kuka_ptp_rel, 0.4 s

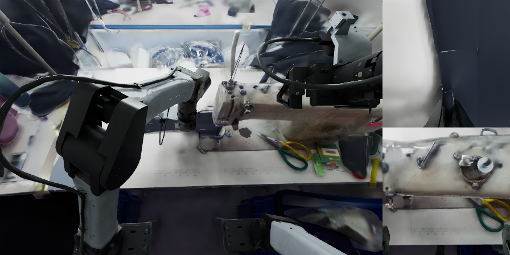R joints -12 76 97 -85 -6 -10, 269 -250 306, 45 1 -89, 0 -100 -1, 98. L joints -32 124 94 -60 -3 -116, 351 0 26, 2 4 -100, 99 -11 2, 9. Camera 64 -1 561, 47 -3 -88, -3 -100 2

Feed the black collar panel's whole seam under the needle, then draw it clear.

L: PTP_REL {A1 1.39, A2 5.48, A3 9.75, A4 -2.44, A5 -0.23, A6 3.94}
L: GRIP(3.0)
